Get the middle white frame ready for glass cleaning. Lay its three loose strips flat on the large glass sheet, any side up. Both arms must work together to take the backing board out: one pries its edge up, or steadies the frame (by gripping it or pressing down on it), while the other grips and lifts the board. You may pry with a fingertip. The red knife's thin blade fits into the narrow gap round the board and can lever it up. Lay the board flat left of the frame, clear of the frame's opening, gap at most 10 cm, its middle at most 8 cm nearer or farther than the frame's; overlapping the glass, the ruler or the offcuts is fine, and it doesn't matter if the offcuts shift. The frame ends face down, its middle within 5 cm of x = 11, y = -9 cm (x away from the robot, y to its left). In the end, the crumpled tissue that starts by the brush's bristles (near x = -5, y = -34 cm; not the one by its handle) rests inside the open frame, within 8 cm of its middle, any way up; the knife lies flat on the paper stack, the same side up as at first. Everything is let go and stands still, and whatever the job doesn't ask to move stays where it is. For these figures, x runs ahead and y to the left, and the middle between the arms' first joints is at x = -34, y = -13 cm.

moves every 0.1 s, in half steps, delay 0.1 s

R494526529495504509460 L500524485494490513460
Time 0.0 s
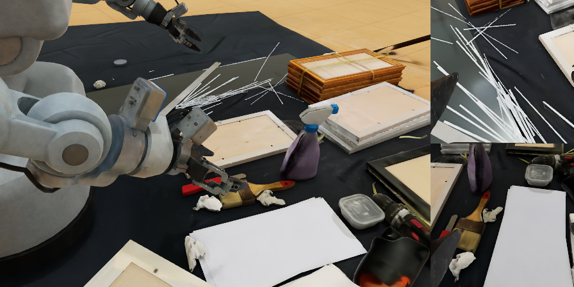C536 R509603368567558547556502417102e392510299 L491603531581559499501497400102e348543496

R488552557491508518460 L499550473488478528460
R484568595489508524460 L506558454487474534460
R486580612487510525462 L511560453486472536478
R485582622488512528473 L511562451484472537490e556450688
R485584622488512528485 L491586452484470552500e591448697
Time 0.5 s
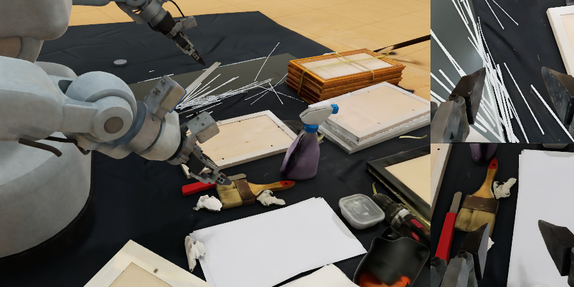C536 R505620384557575533548502412044e398527308 L492615524565576506523488403053e357547497

R488584617486512527500e553614608 L477610440481466561500e625476642
R488584613486512527500e623584559 L472614443482464564500e642506587
R490572595487508523500 L479606449483464562500e647528532
R492562573486502519500 L492592452485468554500e640542489
R494542552492502512500e575528537 L508570465487474540500
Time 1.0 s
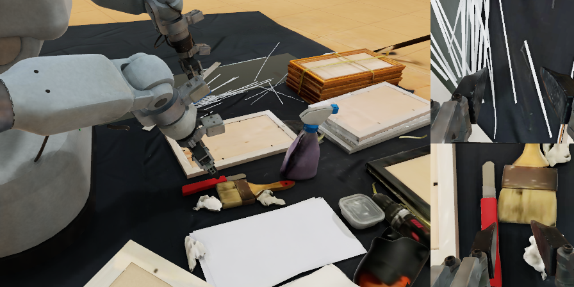C536 R500640410540590517537502407035e417549326 L488636511525597505555490417051e381546519

R499528535494502507500 L506560472488474534500
R500516515 L503544482491480525500
R498506508e536496491 L505530489494488515500e556492514
Re534492482 L501514502498494508500e531484529
R505500497 L501504511
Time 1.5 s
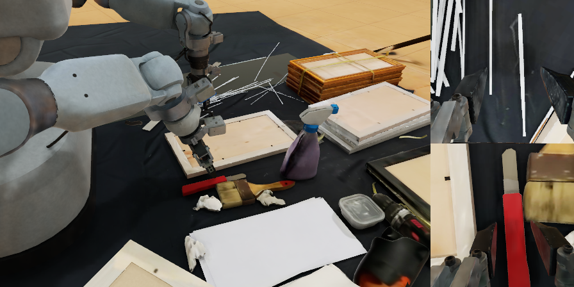C536 R499645416535593514536501407035e427553331 L488648504502600498569497428051e400552513

hold
hold
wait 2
R487514496 L500516506
R471530492 L499532510502498501500
R463536490e518488478 L496530507
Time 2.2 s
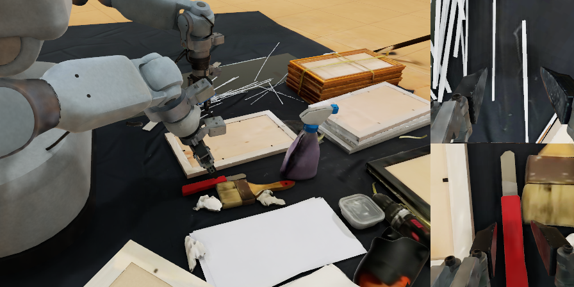C536 R498646416536592514536500407035e429552330 L489650505501600498570498428051e402551515

R472532488e532486476 L498518499e516480531
R492524492 L502510501e517472542
R497522497 L500508508
R495516511 L498506501
R491512525e528504510 L496506499e511484522
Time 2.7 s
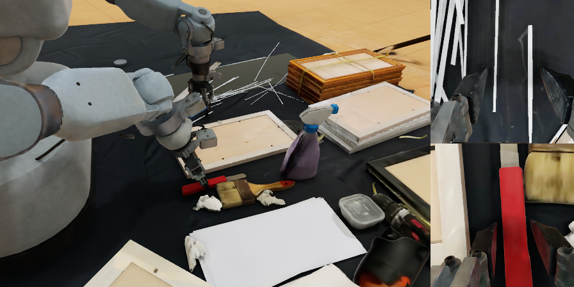C536 R494653414535593514536500407035e433551327 L489654506501600499570499429051e405548520

R510506525e543502510 L496506499e513480528
R531502515 L496506501
R538498506 L496506501
R526500509 L496506501
R523500508e539494502 L494506498e509484519
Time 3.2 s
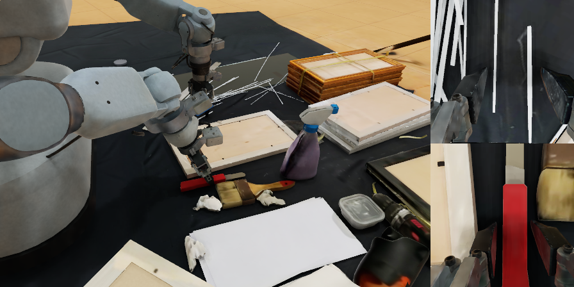C536 R498654419535592514536500407035e439552330 L489654506501600499570499429051e407545523

R519500507e544492500 L494506498e512480524
R520500503 L494506500
R515500504 L494506500
R513500506 L494506498
R509500507e527492499 L494506498e507488512
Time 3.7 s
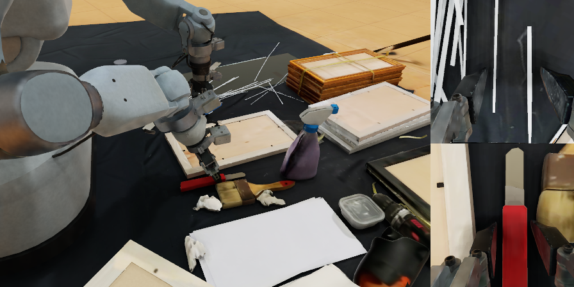C536 R503654420536592513536500407035e446551331 L489654506501600499570498429051e408542526

R505500505e532490496 L494506498e510486515
R508500500 L494506500
R504500501 L494506500
L494506498
L494506498
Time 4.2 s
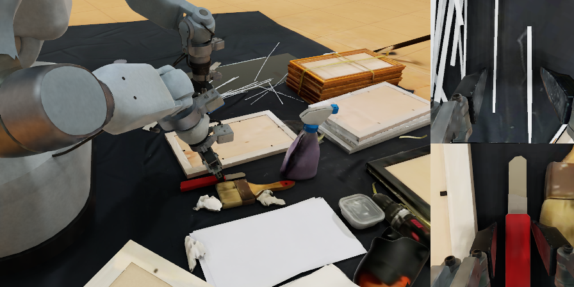C536 R504654421536592514536500407035e450550331 L489654506501600499570498429051e410541528

L494506500
L494506500
L494506498
L494506498
L494506500
R500500500502500501465 L494504500499500502460
R500500500502500501465 L494502498499500502460
R501500498500500500476 L493500496500500500466
R502500499500500500477e519492497 L495502496500500500485
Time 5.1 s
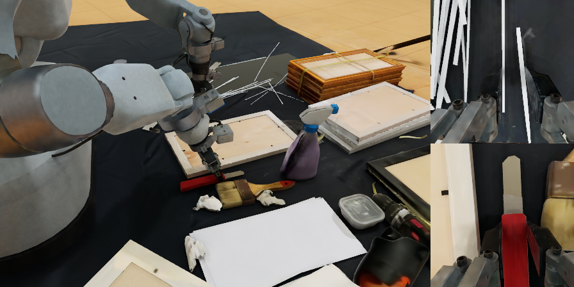C536 R504654422535593514536501407023e450550331 L489653506501600499570499429017e410540528

R500474500500500500477e524488490 Le507488512
R501448502498500499477 Le509486513
R500438516
R500444523
R501466513e521488493
